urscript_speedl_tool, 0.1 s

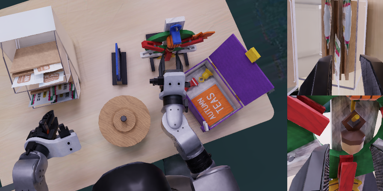R 66 827 266, -3 11 99, 100 -1 3, 28. L -220 826 111, 9 63 77, 15 76 -63, 20. Camera 968, 0 98 20, 100 0 0

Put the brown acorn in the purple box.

speedl(in_tool([-0.003, -0.002, 0.060, 0.00, 0.00, 0.00]), a=5) # right
rq_move(170) # right
speedl(in_tool([0.017, 0.001, 0.076, 0.00, 0.00, 0.00]), a=5) # left
rq_move(195) # left
